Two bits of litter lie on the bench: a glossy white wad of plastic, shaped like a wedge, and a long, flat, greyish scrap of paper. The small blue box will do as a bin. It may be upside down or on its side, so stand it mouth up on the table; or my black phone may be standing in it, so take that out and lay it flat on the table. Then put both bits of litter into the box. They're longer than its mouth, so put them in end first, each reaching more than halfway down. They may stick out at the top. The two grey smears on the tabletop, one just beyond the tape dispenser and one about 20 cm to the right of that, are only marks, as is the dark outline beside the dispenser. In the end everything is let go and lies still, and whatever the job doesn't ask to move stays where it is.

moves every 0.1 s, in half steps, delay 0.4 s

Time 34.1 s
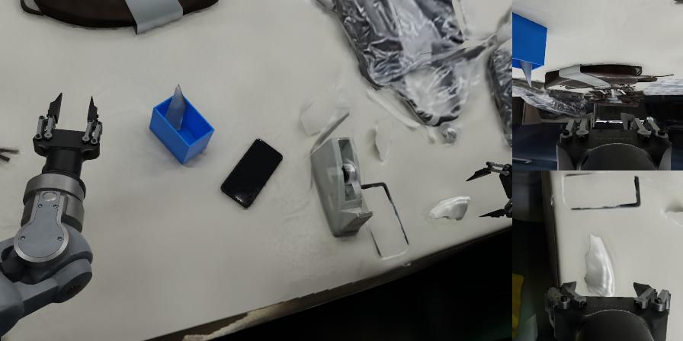C560 R705700344474597497479498598089e685610268 L478670354496527596400502495045e421608230

hold
R497526493498502500500
R496544487498504500500
R497550483498504498500
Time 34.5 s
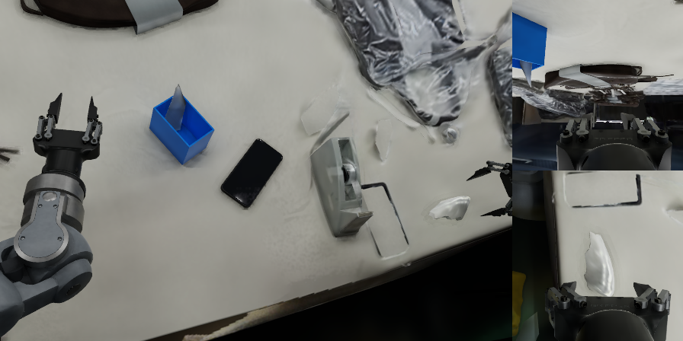C560 R705700344475597496479498598089e684610270 L478670354496527596400502495045e421608230

R500530490
R499522494
R498522498e499494508
R496526497e496492510
R503520494
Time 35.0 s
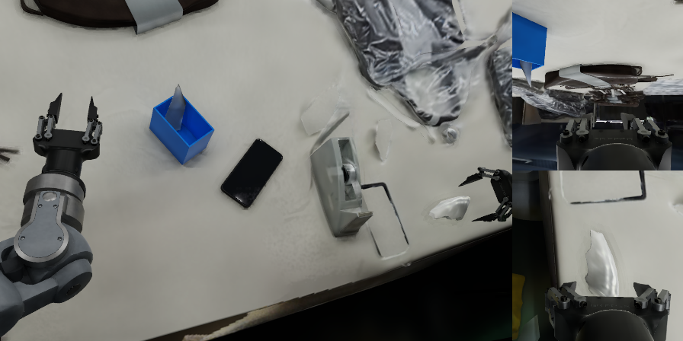C560 R705707342475597496481499598089e684611270 L478670354496527596400502495045e421608230

R503516496
R498514500
R498514498
R498514498
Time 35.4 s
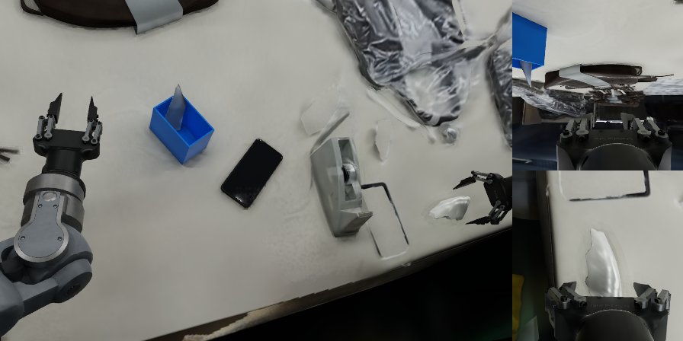C560 R704711342475597496481499598089e684611270 L478670354496527596400502495045e421608230

R498516498
R500510498
R500504498e499492506
hold
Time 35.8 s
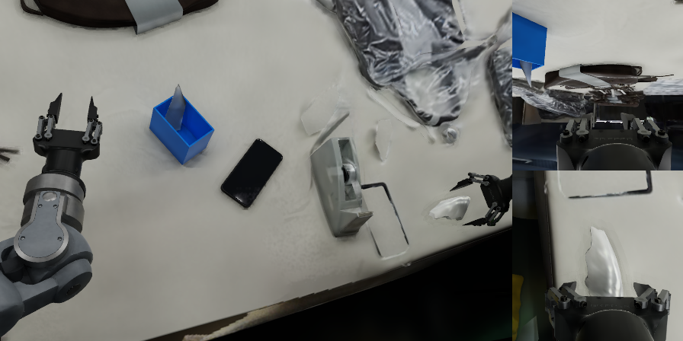C560 R704714342475597497481499598089e683612271 L478670354496527596400502495045e421608230

R507500497
hold
hold
hold
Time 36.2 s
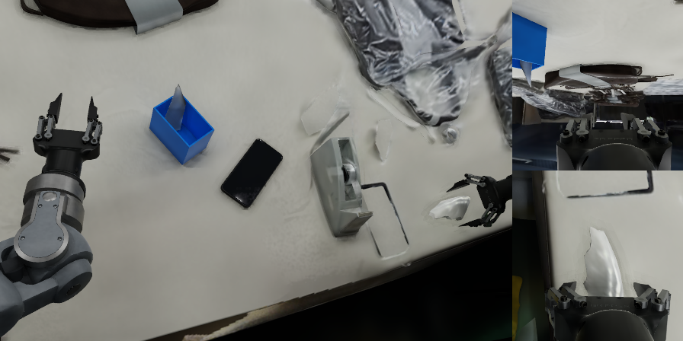C560 R703715341475597496481499598089e683612272 L478670354496527596400502495045e421608230

hold
R500500500500502500460
R500500500500502500460
R500500500500500500460
